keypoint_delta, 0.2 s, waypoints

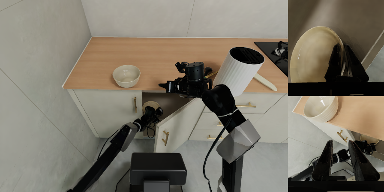R 83 450 466, -64 45 62, 77 46 45, 32. L 92 899 622, 50 51 70, 54 45 -71, 10. Camera 753, -1 75 66, 100 1 0

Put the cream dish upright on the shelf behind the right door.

R500500501496499497503503501 L497501504495496508506505493
